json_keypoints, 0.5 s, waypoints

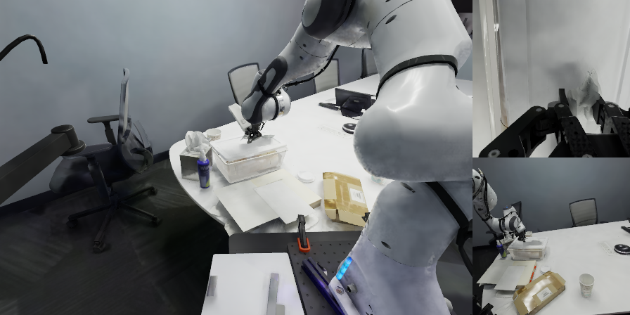R 729 187 172, 34 15 -93, 84 39 38, 30. Camera -267 304 670, 86 -5 -51, -6 -100 0
{"arm": {"points": [687.6, 169.1, 282.7, 707.9, 177.6, 162.2, 749.7, 196.9, 180.8]}}

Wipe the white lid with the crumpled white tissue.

{"arm": {"points": [718.1, 119.2, 273.6, 750.6, 134.5, 158.6, 767.4, 142.3, 166.1]}}
